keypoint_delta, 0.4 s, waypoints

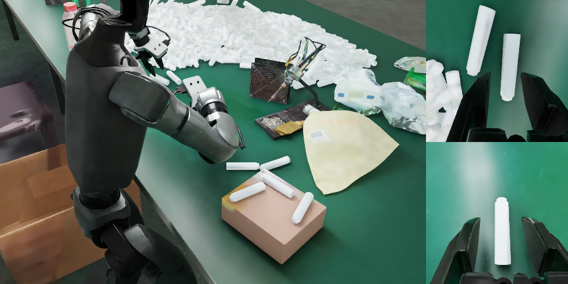R -58 654 961, -34 66 67, 90 1 44, 43. L -183 652 1222, 34 94 4, -65 27 -71, 30. Camera 693, 0 61 79, 100 0 0

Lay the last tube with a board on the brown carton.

R500500500504500502496500498 L499479500494502496500501502
